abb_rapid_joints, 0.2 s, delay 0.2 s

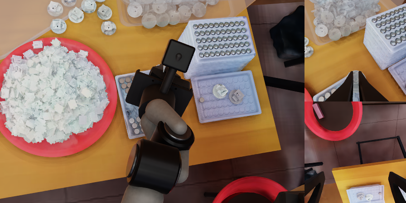R joints -5 73 -6 -141 -23 -51 -91, 312 -174 160, 0 4 -100, 1 100 4, 90. L joints 2 -1 -19 -107 -5 54 -4, 574 26 90, 75 -27 -61, -34 -94 0, 7. Camera 368 183 710, 22 -21 -95, -4 -98 20
T_ROB_R: MoveAbsJ [-4.8,73.1,-6.2,-141.0,-22.5,-50.5,-90.8], vmax, fine, tool0;
T_ROB_R: g_MoveTo 89.6;
T_ROB_L: MoveAbsJ [1.8,-1.3,-18.6,-107.2,-4.7,53.8,-4.3], vmax, fine, tool0;
T_ROB_L: g_MoveTo 7.4;

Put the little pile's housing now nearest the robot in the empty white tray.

T_ROB_R: g_MoveTo 89.5;
T_ROB_L: MoveAbsJ [3.9,-1.7,-25.2,-108.8,-5.6,54.6,-2.0], vmax, fine, tool0;
T_ROB_L: g_MoveTo 0.0;
